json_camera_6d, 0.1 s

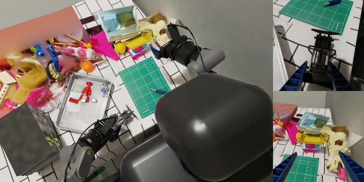R 115 -225 875, -47 -46 75, 81 -56 16, 101. L -106 163 948, 42 -31 85, 78 61 -17, 51. Camera 1004, 0 -27 -96
{"right": {"position": [0.115, -0.225, 0.875], "rotation": [-0.344, -0.691, -0.636, 0.814, -0.557, 0.164], "gripper": 0.101}, "left": {"position": [-0.106, 0.163, 0.948], "rotation": [0.464, -0.731, -0.500, 0.777, 0.607, -0.166], "gripper": 0.051}}

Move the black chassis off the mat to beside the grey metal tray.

{"right": {"position": [0.115, -0.225, 0.875], "rotation": [-0.344, -0.691, -0.636, 0.814, -0.557, 0.164], "gripper": 0.101}, "left": {"position": [-0.105, 0.170, 0.961], "rotation": [0.460, -0.736, -0.497, 0.780, 0.603, -0.171], "gripper": 0.009}}
